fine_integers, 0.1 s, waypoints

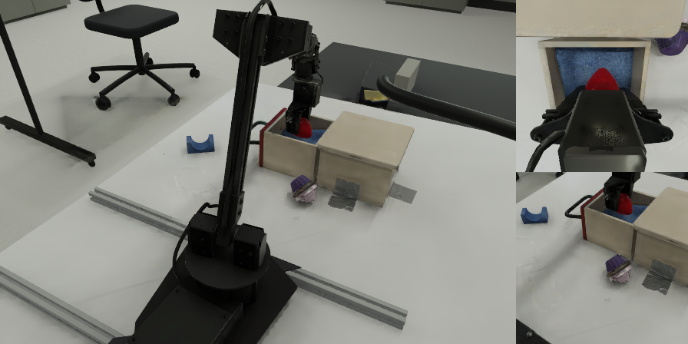R 362 65 97, -2 0 -100, -100 -2 2, 35. Camera -289 -205 497, 70 39 -60, 49 -87 1
36242,6461,9658,22316,-21890,-281,3541

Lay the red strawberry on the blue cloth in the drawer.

36583,6410,9906,22468,-21964,-60,2508
